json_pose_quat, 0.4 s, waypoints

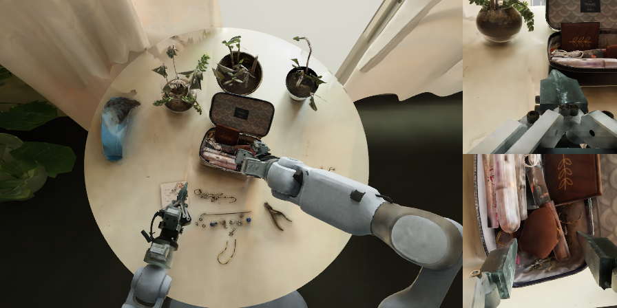R 533 59 76, 33 33 -89, 94 -7 32, 57. L 416 225 98, 95 -12 -27, -13 -99 -1, 0. Camera 269 71 1353, 20 3 -98, 15 -99 0
{"right": {"position": [0.533, 0.059, 0.076], "rotation": [0.002, -0.694, -0.680, -0.237], "gripper": 0.057}, "left": {"position": [0.416, 0.225, 0.098], "rotation": [0.035, 0.796, -0.052, 0.602], "gripper": 0.000}}

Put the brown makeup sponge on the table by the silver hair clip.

{"right": {"position": [0.542, 0.062, 0.031], "rotation": [-0.001, -0.696, -0.679, -0.234], "gripper": 0.058}, "left": {"rotation": [0.035, 0.796, -0.053, 0.602]}}
